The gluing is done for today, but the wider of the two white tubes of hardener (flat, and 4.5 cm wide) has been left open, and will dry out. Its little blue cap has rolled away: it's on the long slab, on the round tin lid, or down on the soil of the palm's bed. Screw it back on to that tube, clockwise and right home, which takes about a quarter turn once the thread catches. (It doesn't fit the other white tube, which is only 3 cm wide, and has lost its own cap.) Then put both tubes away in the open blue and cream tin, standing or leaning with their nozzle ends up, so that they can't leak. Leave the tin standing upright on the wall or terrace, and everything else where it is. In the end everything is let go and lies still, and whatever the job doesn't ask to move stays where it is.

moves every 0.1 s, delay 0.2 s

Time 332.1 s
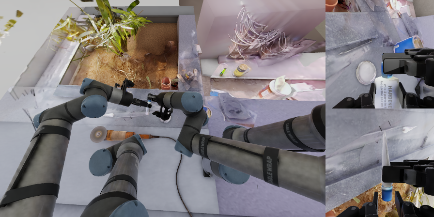C567 R475638325438566542426433495030 L475643315574568501561434455039

L491508518544539504490
L491508520548542504490
L492507522549544505490
L494505523550544505490
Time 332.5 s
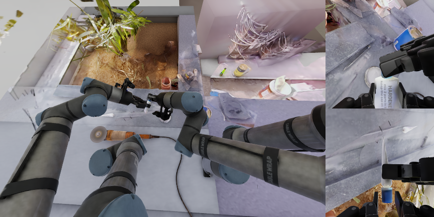C567 R475638325438566542426433495030 L473644318573568502546453425039

L496502524550545505490
L498500525550545505490
L499498524547542504490
L501497523544539504490
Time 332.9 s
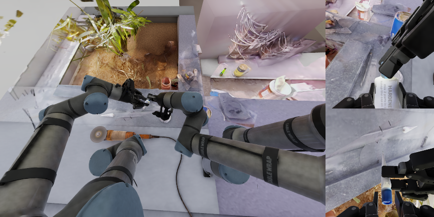C567 R475639325438566542426433495030 L472646324572569505510496401039

L501497517533529503490
L501498511522519502490
L501498506512511501490
L501499503506505500490
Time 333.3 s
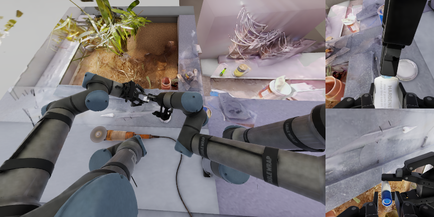C567 R475639325438566542426433495030 L472646329572569507480529406039

L501499502503503500490
hold
hold
hold
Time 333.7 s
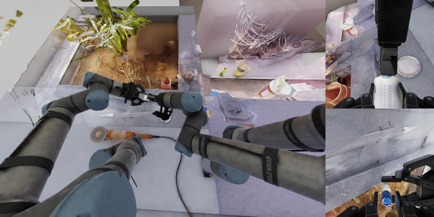C567 R475639325438566542426433495030 L472645329572569507476534409039

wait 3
R501499501
R501499501
R501499501
R501499501498501501470
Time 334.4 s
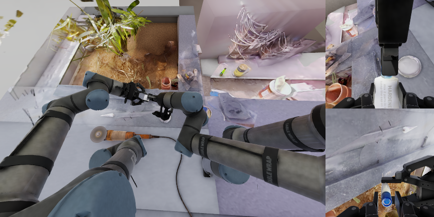C567 R475639325438566542426433495030 L472645330572569507475534409039

R501499501497503502470
R500499501492507505470
R500499500489511507490
R500499500484517510481
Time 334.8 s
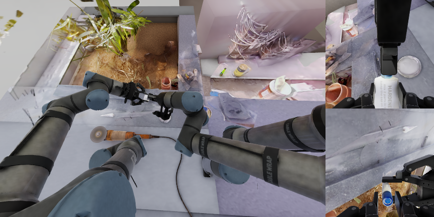C567 R476639325438567541426433497019 L472645330572569507476534409039

R500500500480521513483
R500500500477524515483
R499500500475526516483
R499501501478524514490
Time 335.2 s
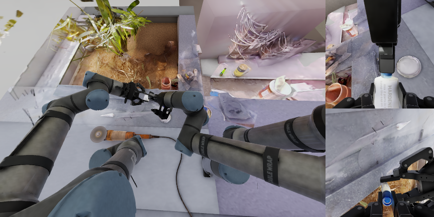C567 R476638325438567541434427517017 L472645330572569507476534409039

R498501501481521512490
R498502501485516509490
R498502501489512507490
R499502501491510506490
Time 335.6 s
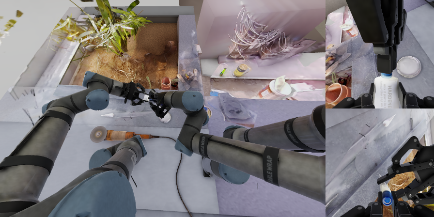C567 R476638325438566541448425542017 L472645330572569507476534409039

R499501501492508505490
R500501501493508504490
R500501500493508504490
R501501500493507504490
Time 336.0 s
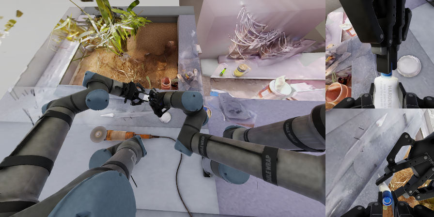C567 R475638325437566541456426551017 L472645330572569507475534409039

R501500500493507504490
R501500500493507504490
R501500500493507504490
R500500500500500500490
